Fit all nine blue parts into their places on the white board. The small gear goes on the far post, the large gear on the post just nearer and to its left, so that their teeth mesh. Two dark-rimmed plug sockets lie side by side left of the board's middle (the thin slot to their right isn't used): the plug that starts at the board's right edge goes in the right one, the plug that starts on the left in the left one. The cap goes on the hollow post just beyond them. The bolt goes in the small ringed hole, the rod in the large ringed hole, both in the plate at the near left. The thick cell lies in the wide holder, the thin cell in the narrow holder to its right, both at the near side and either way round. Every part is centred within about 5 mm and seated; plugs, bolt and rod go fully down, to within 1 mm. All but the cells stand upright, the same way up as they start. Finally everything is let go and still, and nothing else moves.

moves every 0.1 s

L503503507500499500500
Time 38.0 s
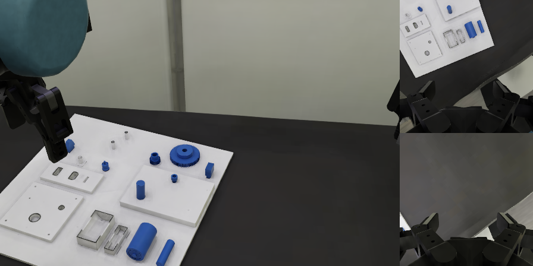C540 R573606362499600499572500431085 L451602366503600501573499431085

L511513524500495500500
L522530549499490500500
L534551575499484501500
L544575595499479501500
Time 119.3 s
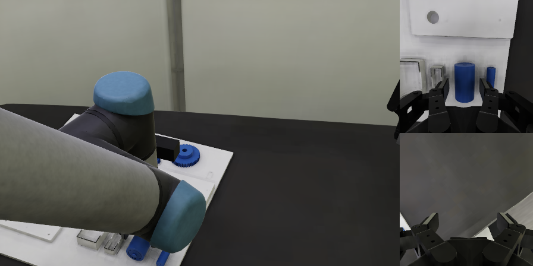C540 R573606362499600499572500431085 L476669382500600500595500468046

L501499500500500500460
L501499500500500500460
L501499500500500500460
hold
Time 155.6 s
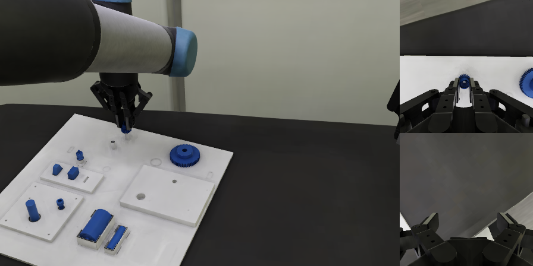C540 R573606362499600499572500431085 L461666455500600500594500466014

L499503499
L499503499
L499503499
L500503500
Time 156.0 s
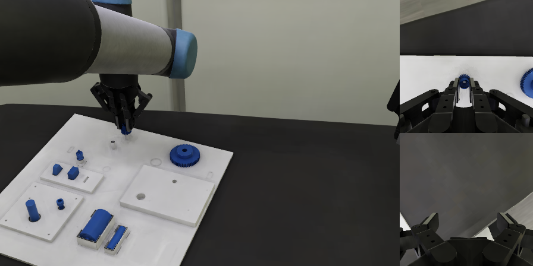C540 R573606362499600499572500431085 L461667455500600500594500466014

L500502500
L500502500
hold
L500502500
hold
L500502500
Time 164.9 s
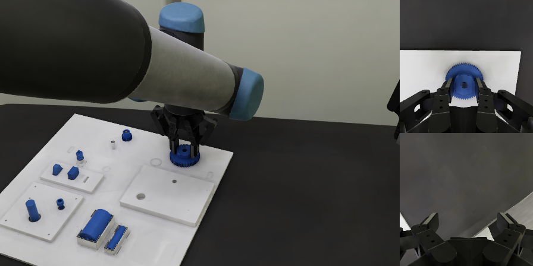C540 R573606362499600499572500431085 L493672440500600499594500466031

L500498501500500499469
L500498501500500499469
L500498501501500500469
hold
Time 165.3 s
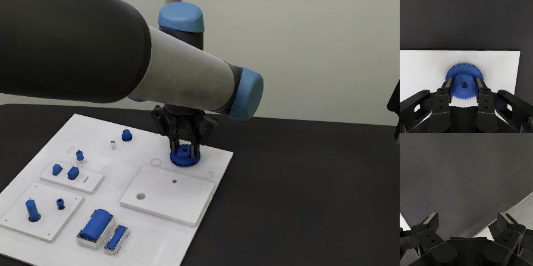C540 R573606362499600499572500431085 L493672440500600499594500466031

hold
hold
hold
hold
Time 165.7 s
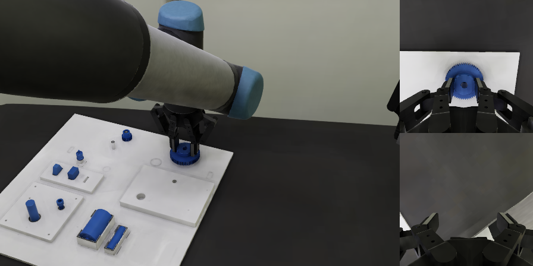C540 R573606362499600499572500431085 L493671440500600500594500466031

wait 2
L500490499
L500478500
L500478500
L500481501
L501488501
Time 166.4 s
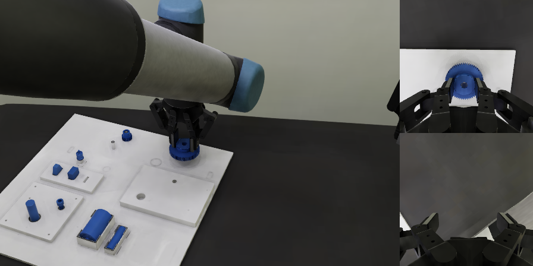C540 R573606362499600499572500431085 L493667440500600500594500466031

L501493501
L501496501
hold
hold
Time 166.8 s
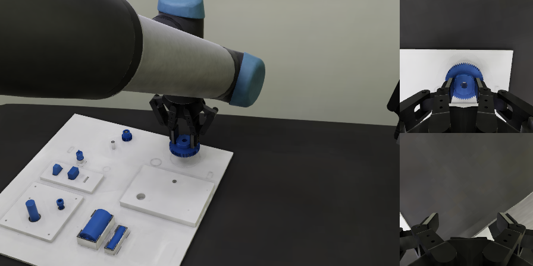C540 R573606362499600499572500431085 L493665440500600500594500466031

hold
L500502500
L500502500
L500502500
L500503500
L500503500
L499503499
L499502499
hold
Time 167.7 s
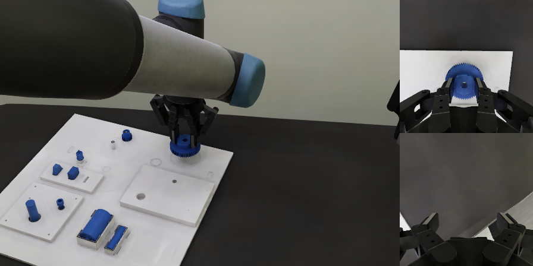C540 R573606362499600499572500431085 L493665440500600500594500466031

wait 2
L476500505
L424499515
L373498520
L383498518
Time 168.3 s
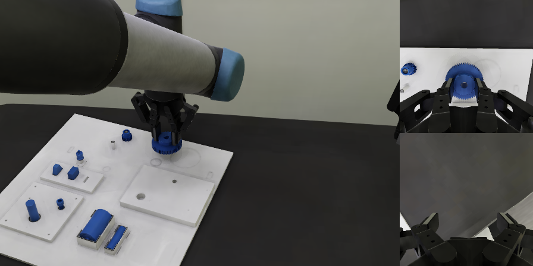C540 R573606362499600499572500431085 L479666443500600500594500466031

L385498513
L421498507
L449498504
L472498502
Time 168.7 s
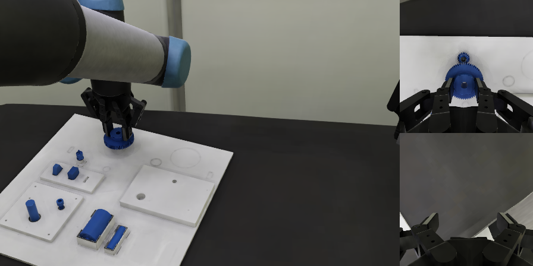C540 R573606362499600499572500431085 L457666446500600500594500466031

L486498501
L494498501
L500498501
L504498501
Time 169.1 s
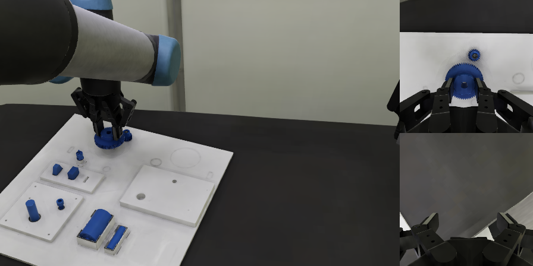C540 R573606362499600499572500431085 L453666447500600500594500466031

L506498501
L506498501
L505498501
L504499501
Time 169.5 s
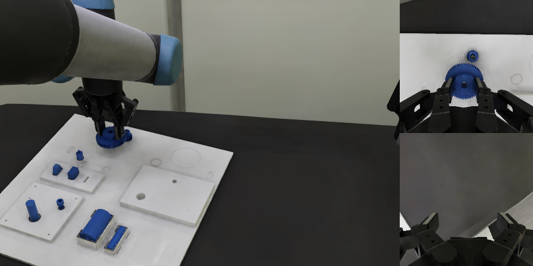C540 R573606362499600499572500431085 L455665447500600500594500466031

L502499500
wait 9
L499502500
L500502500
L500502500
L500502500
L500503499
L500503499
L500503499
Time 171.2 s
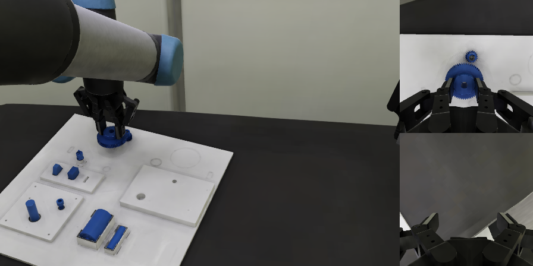C540 R573606362499600499572500431085 L455665447500600500594500466031

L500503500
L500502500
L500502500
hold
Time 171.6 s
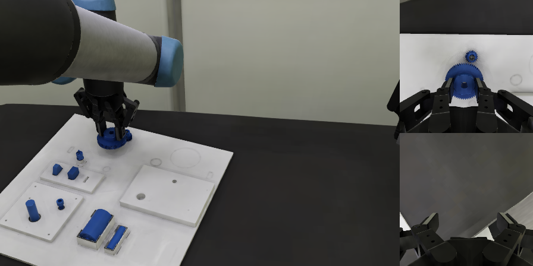C540 R573606362499600499572500431085 L455666447500600500594500466031

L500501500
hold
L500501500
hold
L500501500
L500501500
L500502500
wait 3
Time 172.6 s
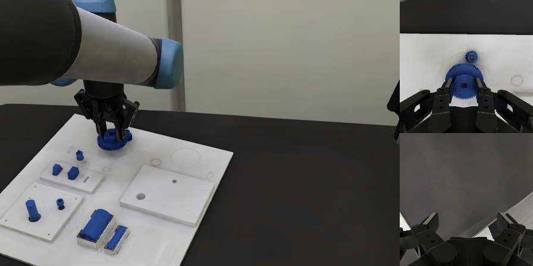C540 R573606362499600499572500431085 L455667447500600500594500466031

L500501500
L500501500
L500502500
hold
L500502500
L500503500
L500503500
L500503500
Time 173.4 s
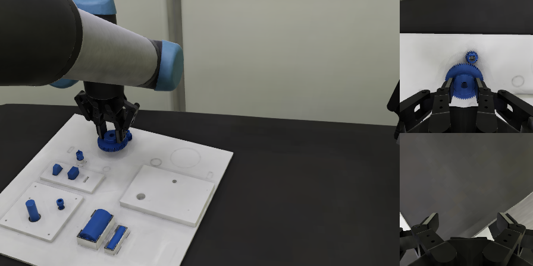C540 R573606362499600499572500431085 L455668447500600500594500466031

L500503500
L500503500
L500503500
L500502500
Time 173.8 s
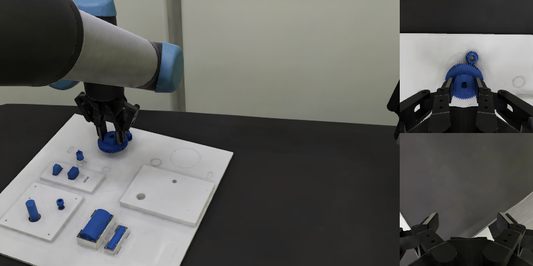C540 R573606362499600499572500431085 L455669447500600500594500466031

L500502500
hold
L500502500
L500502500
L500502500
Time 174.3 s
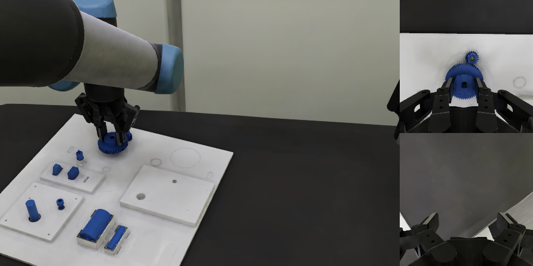C540 R573606362499600499572500431085 L455669447500600500594500466031

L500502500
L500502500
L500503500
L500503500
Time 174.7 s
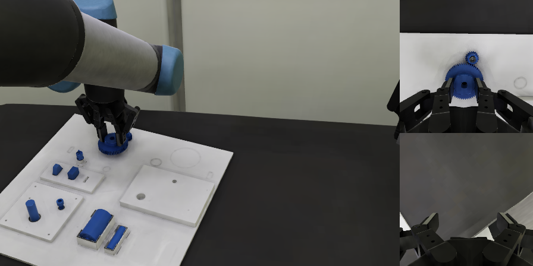C540 R573606362499600499572500431085 L455670447500600500594500466031

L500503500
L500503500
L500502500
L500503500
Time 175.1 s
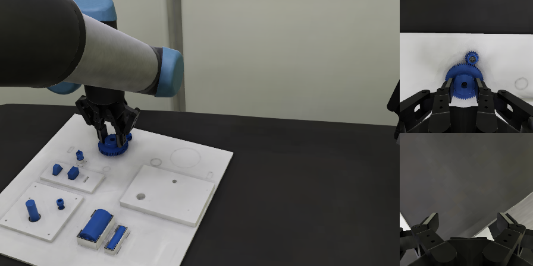C540 R573606362499600499572500431085 L455671447500600500594500466031

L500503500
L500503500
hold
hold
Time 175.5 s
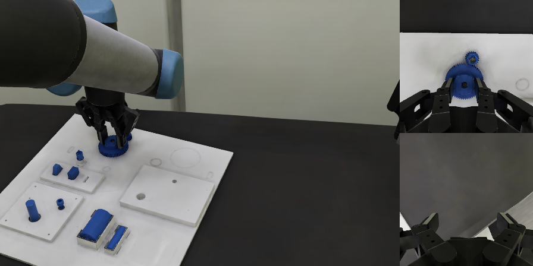C540 R573606362499600499572500431085 L455671447500600500594500466031

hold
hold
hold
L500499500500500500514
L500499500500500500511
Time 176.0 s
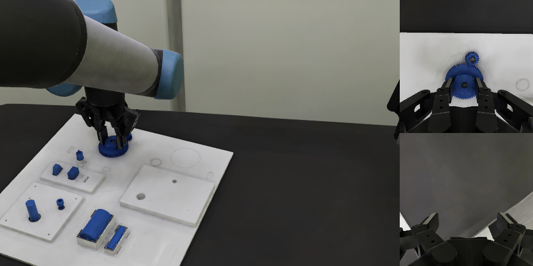C540 R573606362499600499572500431085 L455672447500600500594500466031

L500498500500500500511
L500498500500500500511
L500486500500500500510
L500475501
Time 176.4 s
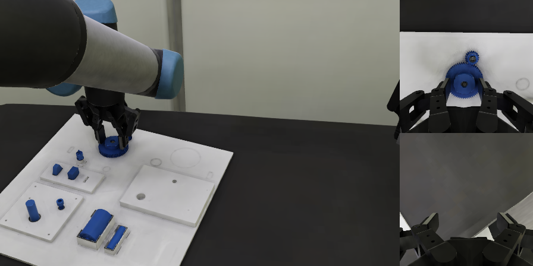C540 R573606362499600499572500431085 L455671446500600500594500466042

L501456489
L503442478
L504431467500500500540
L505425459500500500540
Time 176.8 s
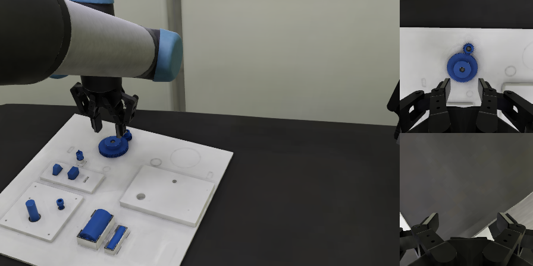C540 R573606362499600499572500431085 L455659442500600500594500466042

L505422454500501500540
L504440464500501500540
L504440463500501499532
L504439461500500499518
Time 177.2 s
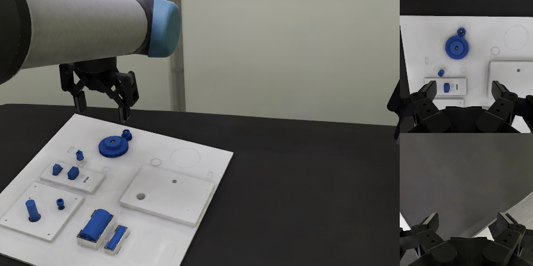C540 R573606362499600499572500431085 L455643433500600499594500465081

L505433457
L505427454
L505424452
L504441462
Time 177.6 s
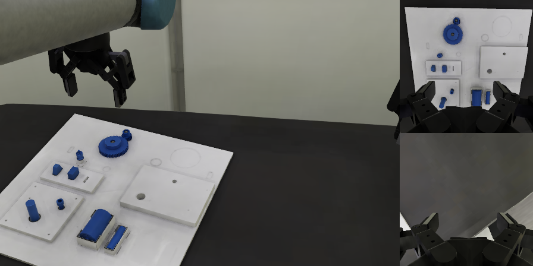C540 R573606362499600499572500431085 L456627422500600499594499466085

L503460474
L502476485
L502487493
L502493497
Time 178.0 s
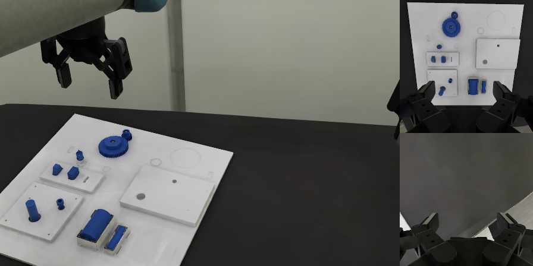C540 R573606362499600499572500431085 L456620417500600499594499466085

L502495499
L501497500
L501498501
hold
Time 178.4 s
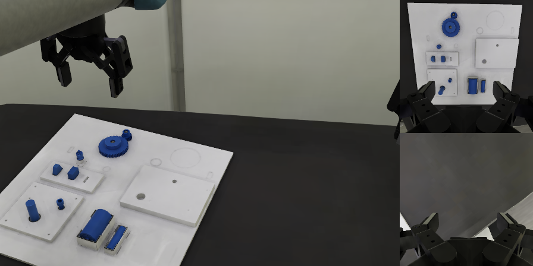C540 R573606362499600499572500431085 L456619417500600499594499465085

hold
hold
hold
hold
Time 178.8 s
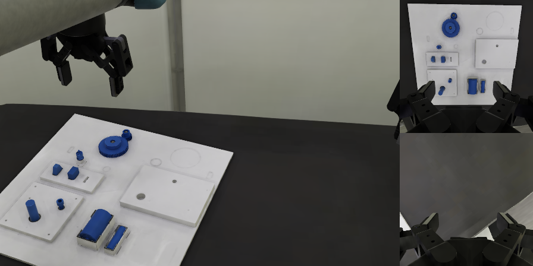C540 R573606362499600499572500431085 L457618417501600500594499465085

hold
hold
hold
hold
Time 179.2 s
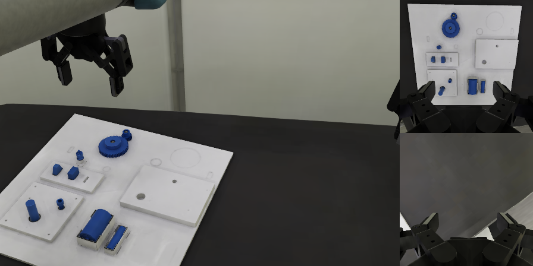C540 R573606362499600499572500431085 L457618417501600500594499465085

hold
hold
hold
hold
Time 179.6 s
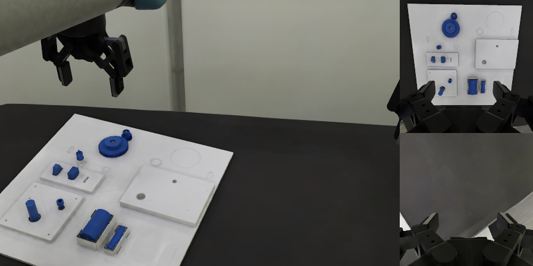C540 R573606362499600499572500431085 L457619417501600500594499465085

done
